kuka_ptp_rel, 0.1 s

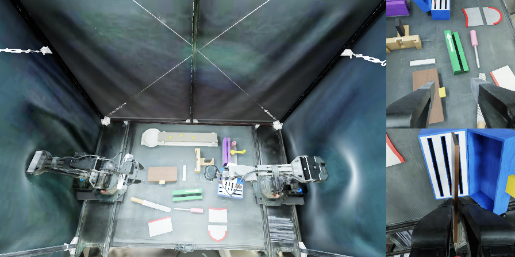R joints -1 -12 25 1 83 15, -7 -208 177, -1 -12 -99, 97 -24 2, 4. L joints -4 -52 40 1 50 -1, -12 215 313, -5 -78 -62, -100 6 0, 40. Camera -218 -1 1239, 44 -1 -90, 2 -100 2

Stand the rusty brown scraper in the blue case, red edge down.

R: PTP_REL {A1 0.42, A2 -0.53, A3 0.95, A4 0.03, A5 -0.24, A6 -0.76}
R: GRIP(0.0)
L: PTP_REL {A1 0.06, A2 0.00, A3 0.00, A4 -0.15, A5 0.00, A6 0.09}
L: GRIP(40.2)
